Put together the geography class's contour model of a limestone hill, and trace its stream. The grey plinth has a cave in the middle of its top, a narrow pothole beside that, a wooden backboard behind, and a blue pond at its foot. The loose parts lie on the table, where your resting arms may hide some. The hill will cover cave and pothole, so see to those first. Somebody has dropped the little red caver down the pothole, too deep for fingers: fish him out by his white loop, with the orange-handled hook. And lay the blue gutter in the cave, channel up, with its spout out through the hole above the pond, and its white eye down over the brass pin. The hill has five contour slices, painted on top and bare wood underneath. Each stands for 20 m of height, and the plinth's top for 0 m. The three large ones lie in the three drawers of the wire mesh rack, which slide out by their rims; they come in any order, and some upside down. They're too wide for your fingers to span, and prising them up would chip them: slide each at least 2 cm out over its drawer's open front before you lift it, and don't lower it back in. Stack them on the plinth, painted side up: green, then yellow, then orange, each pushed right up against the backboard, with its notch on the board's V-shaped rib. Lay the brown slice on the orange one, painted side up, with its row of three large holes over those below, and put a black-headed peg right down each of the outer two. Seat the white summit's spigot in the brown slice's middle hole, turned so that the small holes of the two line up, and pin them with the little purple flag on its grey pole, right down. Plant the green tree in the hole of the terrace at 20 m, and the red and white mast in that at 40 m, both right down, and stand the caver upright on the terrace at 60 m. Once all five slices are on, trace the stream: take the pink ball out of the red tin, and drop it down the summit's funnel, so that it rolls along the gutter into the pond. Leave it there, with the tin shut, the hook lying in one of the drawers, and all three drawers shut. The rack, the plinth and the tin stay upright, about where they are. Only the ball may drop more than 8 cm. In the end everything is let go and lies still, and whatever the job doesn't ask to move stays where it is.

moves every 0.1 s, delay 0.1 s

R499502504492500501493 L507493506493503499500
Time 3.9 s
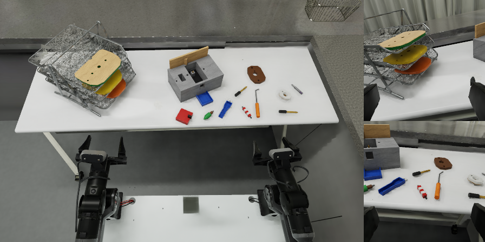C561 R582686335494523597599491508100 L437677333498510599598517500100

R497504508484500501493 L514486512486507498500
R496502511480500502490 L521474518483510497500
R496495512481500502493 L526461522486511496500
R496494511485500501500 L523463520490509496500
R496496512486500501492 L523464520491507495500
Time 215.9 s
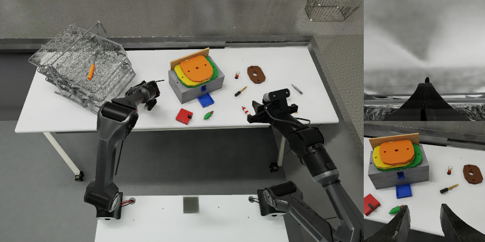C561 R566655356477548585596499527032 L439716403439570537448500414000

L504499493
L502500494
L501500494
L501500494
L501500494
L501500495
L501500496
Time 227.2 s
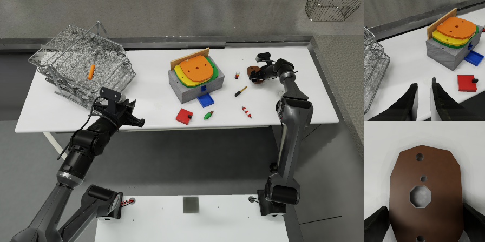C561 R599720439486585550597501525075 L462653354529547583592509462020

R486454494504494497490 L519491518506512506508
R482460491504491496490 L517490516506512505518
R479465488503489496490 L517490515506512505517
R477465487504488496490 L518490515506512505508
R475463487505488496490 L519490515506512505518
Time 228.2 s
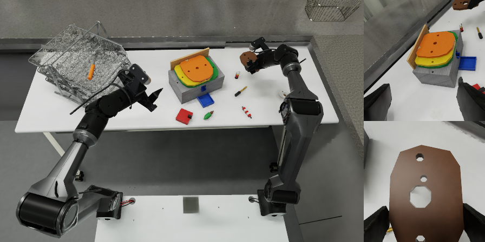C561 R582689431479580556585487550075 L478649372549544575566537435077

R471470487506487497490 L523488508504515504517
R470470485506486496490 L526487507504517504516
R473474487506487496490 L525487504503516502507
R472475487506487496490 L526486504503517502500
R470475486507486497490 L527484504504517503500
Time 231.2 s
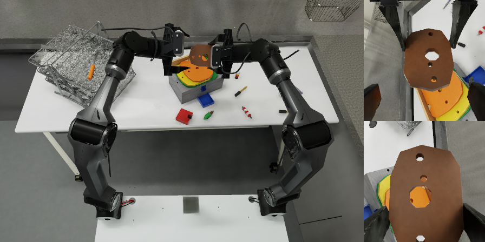C561 R526648400441561554500434575075 L507639395574553543497565424097

R496503504498501502490 L501503502
R496503504498501502490 L502505503
R496503504497501503490 L503507504
R497503504498501502490 L503506504
R497503504 L502504504
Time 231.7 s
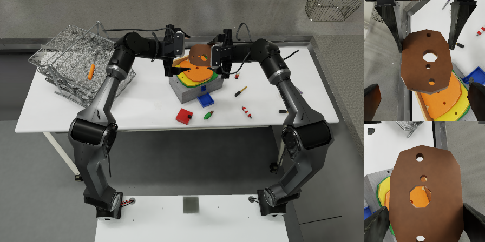C561 R526648400441560553500434575075 L507640394574553542497564424097

R498502503 L501503504
R498501502 L500502504
L500502504
L500502504
L500502503
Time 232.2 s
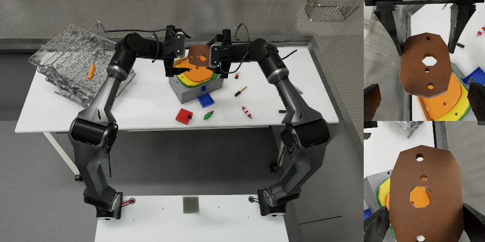C561 R525649401441561553501435576075 L508641395574553542497565424097

L500501502
hold
hold
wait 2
L508505503501500499500
L515509506
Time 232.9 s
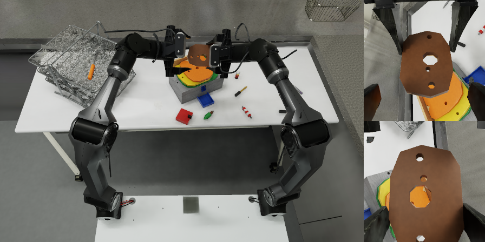C561 R525649401441561553501435576075 L508641395574552543498565424097

L518511507501499499500
L513508505
L510505505
L508504505
L507503505
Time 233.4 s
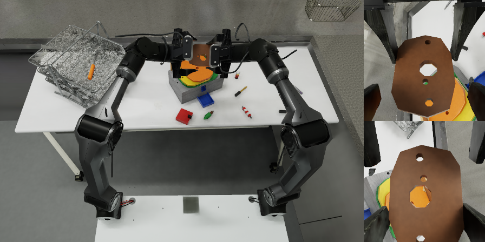C561 R525649401441560553501435576075 L514646398574551543498566425097

L505499504
L504496503
L504495503
L505496504
L505497505
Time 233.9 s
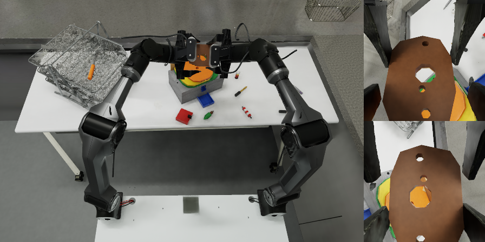C561 R525649401441560553501435576075 L517648399574552543499565424097

L502496503
L500494502
L498493501
L498492501
L498493501503499500468
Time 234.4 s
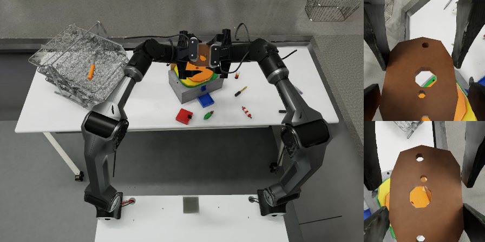C561 R525649401441560553501435576075 L518649400574552542499564424097

L498493500502499500468
L498494500502499500482
R502499501 L499495497501500501490
R501499501 L499496497501500501490
R502499501 L499496498501501500490
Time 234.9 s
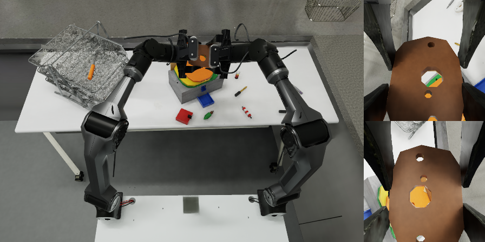C561 R525649400440561552501435576075 L518649401574551544500566425076

R502500502 L500497498
R502500501 L500497498
R502499501 L500498498
R502500501 L500498498
R502500501 L500498498
R502500501 L500498498
R502500501 L501499498
R502500501
R502501501
R502501501
R502501501
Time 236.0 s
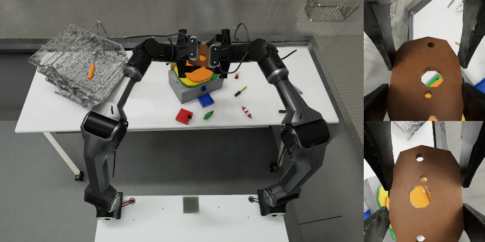C561 R524648400440560553501435576075 L518648401574551545500566425076

R502501501
R502501501
R502501501499500500522
R502501501499500500522
R500501500500499500514
R494502496 L499503505497497499490
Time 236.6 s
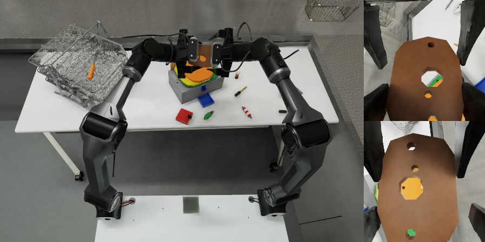C561 R527648402441560554504435576096 L518647399575551543497568427076

R493502496500497499500 L499504506497497499490
R493502496 L499504506498497500490
R494502496 L499504506
R501497493 L499502505
R508492490 L499500503
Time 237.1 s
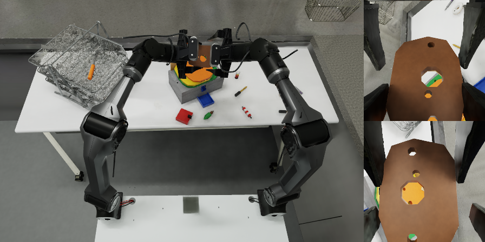C561 R526648401441560554502434576096 L518648399574551543499565424076

R514488486 L499499502
R518483483 L499498502
R524477477 L500498501
R528473472
R521481478
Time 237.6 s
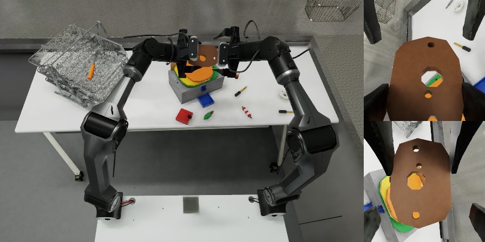C561 R532642396441560554501434575096 L518648400574551544499566425076

R511491487
R504500494
R502503498
R502503498
R502502498
R501502498
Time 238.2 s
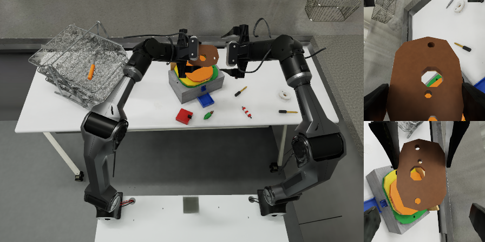C561 R536638392440560554501434575096 L518648400574551544499566425076

hold
hold
hold
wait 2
R506504493498506504500 L497512508493496497490
R512507487496512509500 L495523515487492495490
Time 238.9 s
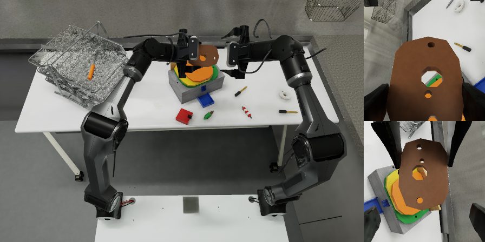C561 R536638391440560553502435576096 L518648400574551544499566425076

R516508484495517513500 L494532521482489493490
R517507485496519514500 L494535524479488492490
R518508485496520515500 L493533524479487491490
R518509485495520515500 L493530523479488490490
R518509486495519515500 L494528521480488490490
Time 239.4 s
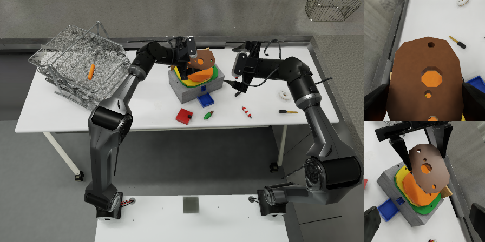C561 R542642382444555562529443577096 L517662408571557542516545412076

R518510487495519514500 L494527521480488491490
R519511487495519514500 L494527520480489491490
R519512487495520514500 L494526518480489491490
R519512487494520514500 L494526517479490491490
R519512487494520514500 L494526517479490491490
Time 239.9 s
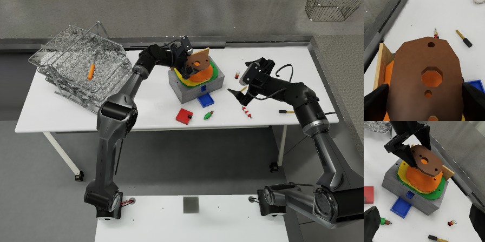C561 R549646373451550571559458569096 L515677418569560540537517409076

R519513487494519513500 L496514509486494493490
R519514488495519512500 L496502501492498496490
R519514488495519512500 L498492497498501498490
R519514488495519511500 L499488496
R520513489495519511500 L499489495
